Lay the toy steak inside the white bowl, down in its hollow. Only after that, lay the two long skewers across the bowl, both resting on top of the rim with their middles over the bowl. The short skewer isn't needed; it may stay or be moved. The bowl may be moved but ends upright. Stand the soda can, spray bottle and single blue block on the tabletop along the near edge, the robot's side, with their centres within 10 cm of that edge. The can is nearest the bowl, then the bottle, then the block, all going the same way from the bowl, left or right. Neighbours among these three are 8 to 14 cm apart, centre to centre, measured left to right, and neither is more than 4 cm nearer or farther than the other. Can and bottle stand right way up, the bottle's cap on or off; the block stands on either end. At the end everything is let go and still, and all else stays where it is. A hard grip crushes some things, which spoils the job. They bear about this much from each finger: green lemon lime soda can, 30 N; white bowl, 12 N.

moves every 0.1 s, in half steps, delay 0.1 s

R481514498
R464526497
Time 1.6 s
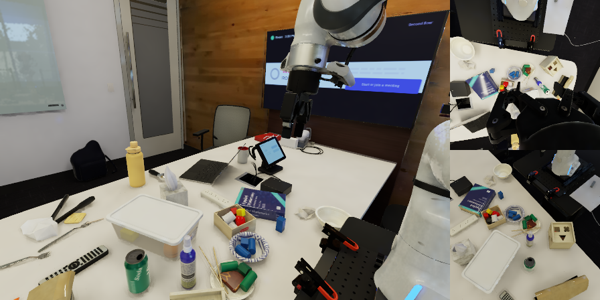C520 R544540384489598486441482421088e640457316

R441542495
R422554493
R413560491500500497500
R409564490499498494500
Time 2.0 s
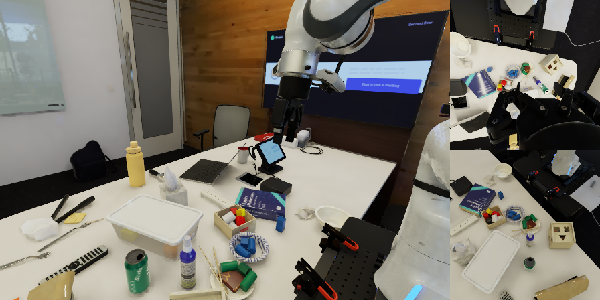C520 R536546384489598487442483420088e635454320

R408560492501496493500
R405556495501496493500
R402554495501496493500
R402554495498496493500
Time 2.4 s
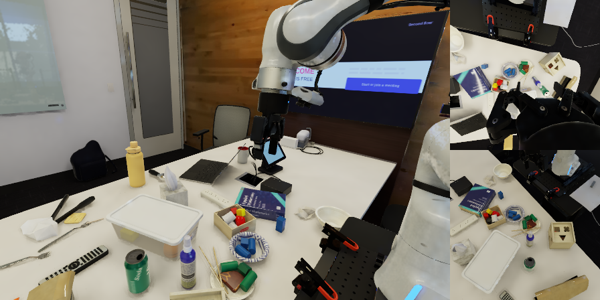C520 R525555382494599487444486418088e623449328

R402554495499496492500
R401554497499496492500
R400554496499496492500
R400556496499494492500
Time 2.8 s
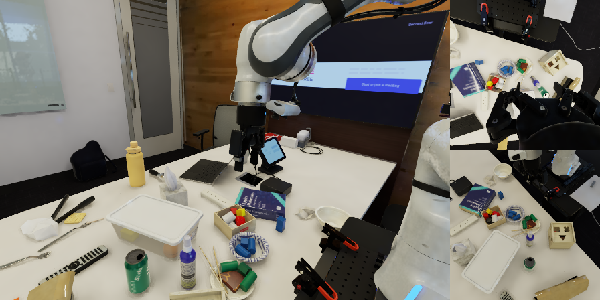C520 R513562381498599487447488416088e609447336

R400556498500494490500
R402556500500494490500
R402558502503492490500
R404558504503492490500
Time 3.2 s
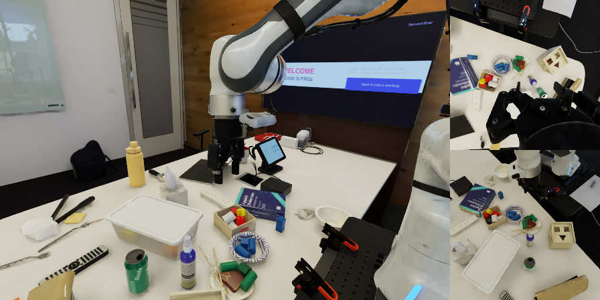C520 R501570379504599485450489414088e594448344

R404558504503492490500
R404558504503492490500
R402556502504492488500
R403554501504492488500
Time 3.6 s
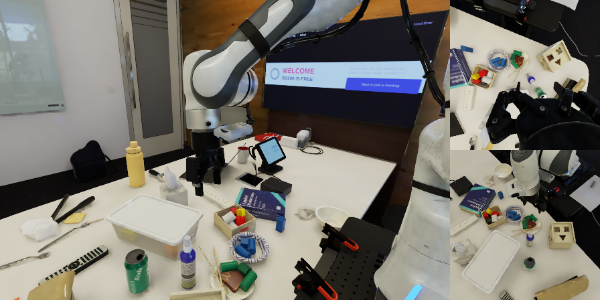C520 R489579379509599487454492412088e579453350

R404554499503492487500
R407552499503492487500
R409552500503494487500
R409552500503494487500
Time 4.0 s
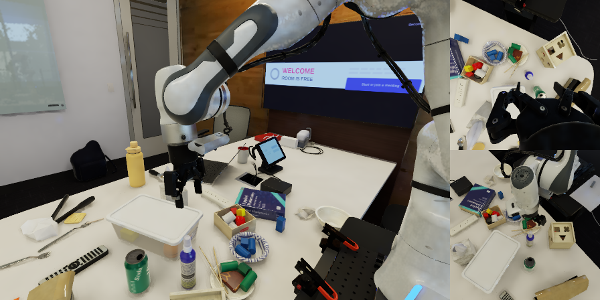C520 R476587378514598488458495409088e565461355

R409552500501494488500
R409552500501494488500
R409554500503494490500
R409556500503496490500
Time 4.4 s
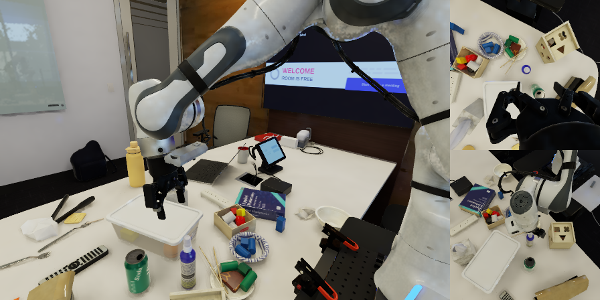C520 R465595377519597489461497408088e553471358

R410558499503496490500
R412558500503496490500
R413562501503498492500
R416560503
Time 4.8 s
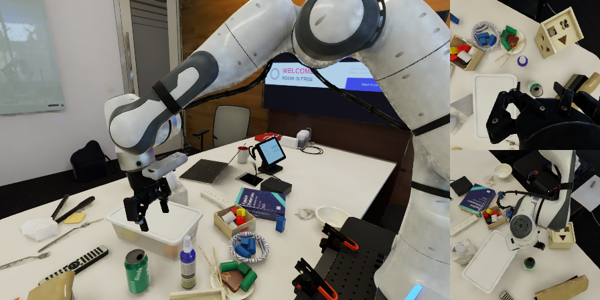C520 R453603376523597489464498407088e543484359

R435546505
R447542507
R455536508
R461530508
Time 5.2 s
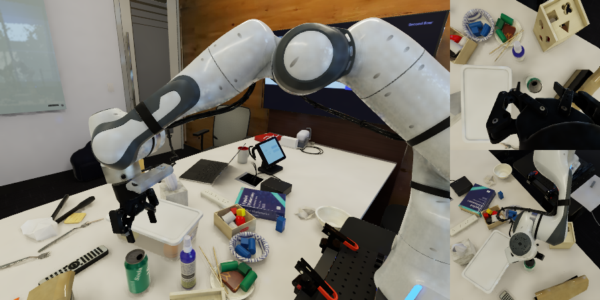C520 R445611376524597489464498407088e536496360

R465526506
R475518506
R481516505
R488514506
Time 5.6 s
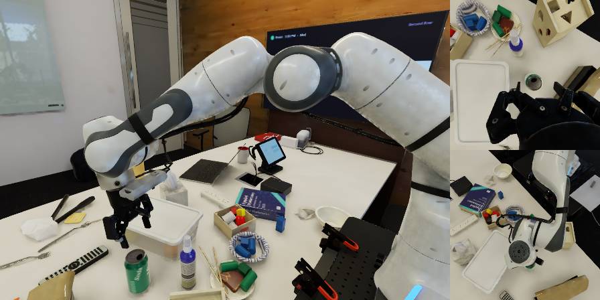C520 R441615375523597489464498407088e533503360

R489512507
R492512507
R492514507
R492514507
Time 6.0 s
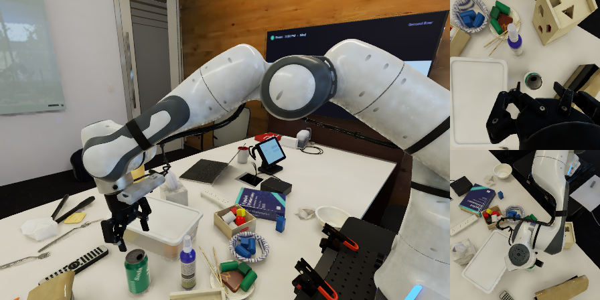C520 R440618375523597488464497407088e532506360

R495508506
R496502505
R498498506
R499494507
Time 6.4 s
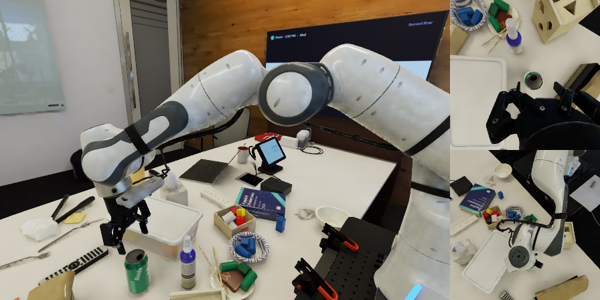C520 R439620375523597488464497407088e532508360

R501494506
R502494507
R502496504
R500498503
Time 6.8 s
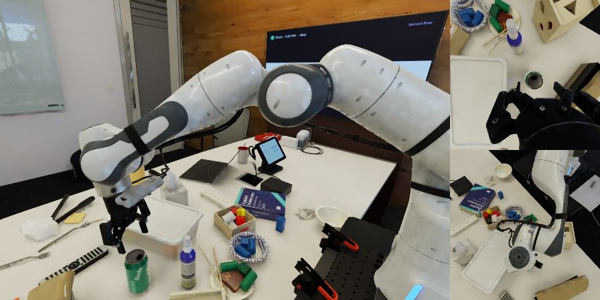C520 R439619376524597490464499407088e532509359

hold
hold
hold
hold
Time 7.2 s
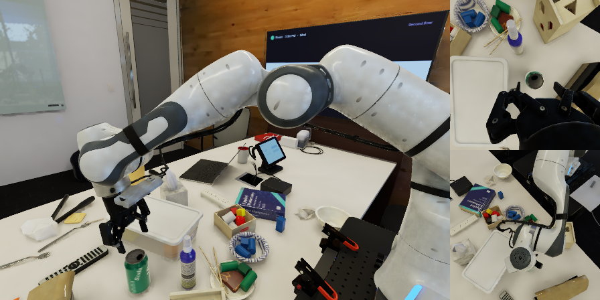C520 R439620376525596491464500407088e531510359

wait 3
R497526498
R494552495
R492576494
R489592494
R487592497
R483586499
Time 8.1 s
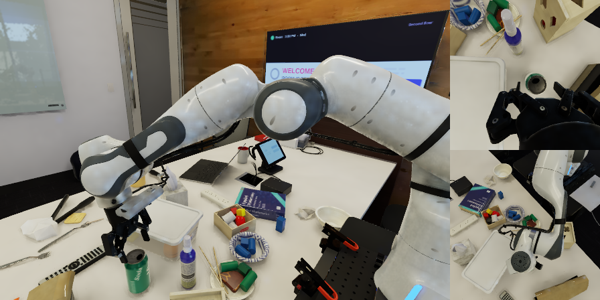C520 R440630375527596490464500407088e530517359

R482566504501500506500
R482550504501500506500
R481528505502500507500
R482514504502500507500
